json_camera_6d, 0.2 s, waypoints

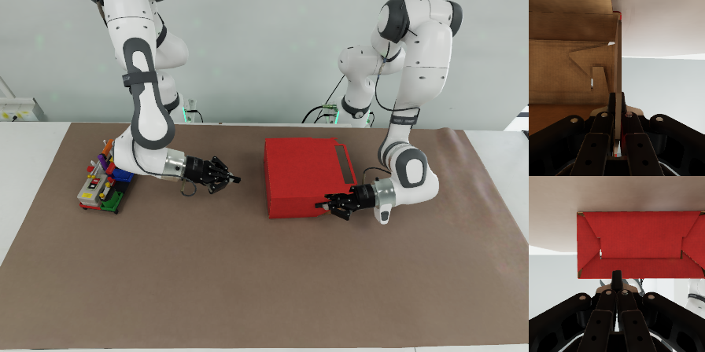R -86 12 954, 90 22 39, -6 -80 59, 0. L 168 87 961, -98 17 7, 10 81 -57, 4. Camera 891, 4 -60 -80
{"right": {"position": [-0.086, 0.012, 0.954], "rotation": [-0.441, 0.555, 0.705, -0.060, -0.803, 0.593], "gripper": 0.000}, "left": {"position": [0.168, 0.087, 0.961], "rotation": [0.158, 0.556, 0.816, 0.101, 0.813, -0.573], "gripper": 0.004}}

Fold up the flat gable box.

{"right": {"position": [-0.100, 0.009, 0.954], "rotation": [-0.477, 0.543, 0.691, -0.058, -0.804, 0.592], "gripper": 0.015}, "left": {"position": [0.168, 0.079, 0.952], "rotation": [0.206, 0.549, 0.810, 0.104, 0.811, -0.576], "gripper": 0.000}}
